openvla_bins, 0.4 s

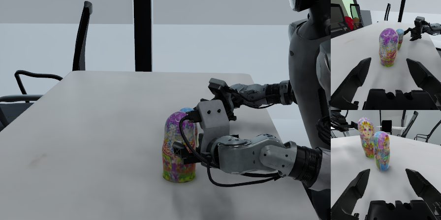R 98 31 1146, -67 44 -60, -73 -21 65, 81. L 61 69 863, -31 -5 95, 95 -11 31, 80. Camera 460, 0 -95 -32

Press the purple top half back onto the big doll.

128 128 128 128 128 128 255 128 128 128 128 128 128 254
